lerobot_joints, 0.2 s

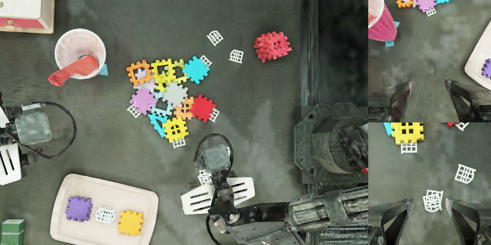R joints 24 10 34 -21 51 116, -79 -154 34, 27 8 -96, 23 -97 -1, 48. L joints -2 -24 56 12 37 -28, 20 204 105, 11 -37 -92, -95 -30 1, 51. Camera 13 3 840, 4 -13 -99, 0 -99 13
{"right_j1.pos": 24.4, "right_j2.pos": 9.7, "right_j3.pos": 34.2, "right_j4.pos": -21.0, "right_j5.pos": 50.5, "right_j6.pos": 115.8, "right_grip.pos": 95, "left_j1.pos": -1.7, "left_j2.pos": -24.2, "left_j3.pos": 56.0, "left_j4.pos": 12.0, "left_j5.pos": 36.5, "left_j6.pos": -28.0, "left_grip.pos": 100}

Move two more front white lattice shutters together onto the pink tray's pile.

{"right_j1.pos": 24.4, "right_j2.pos": 9.5, "right_j3.pos": 35.4, "right_j4.pos": -21.0, "right_j5.pos": 50.1, "right_j6.pos": 116.2, "right_grip.pos": 95, "left_j1.pos": -1.7, "left_j2.pos": -24.2, "left_j3.pos": 56.0, "left_j4.pos": 12.0, "left_j5.pos": 36.5, "left_j6.pos": -28.0, "left_grip.pos": 100}
